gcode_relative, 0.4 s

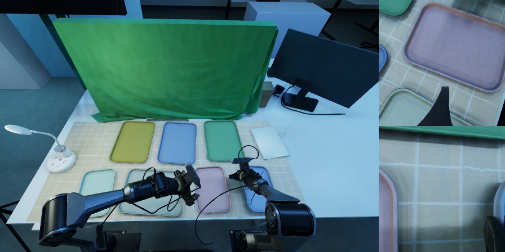R 299 -334 37, 46 -16 -88, 1 -98 18, 4. L 185 -63 168, 24 -52 -82, -90 -44 1, 76. Camera -43 -36 870, 63 -2 -78, 0 -100 2

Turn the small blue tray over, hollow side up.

T1 G91 G1 X0.9 Y-0.9 Z-5.2 A-0.2 B-0.1 C-0.1 S0.0
T2 G91 G1 X-1.5 Y6.3 Z0.3 A0.7 B0.1 C0.8 S76.1
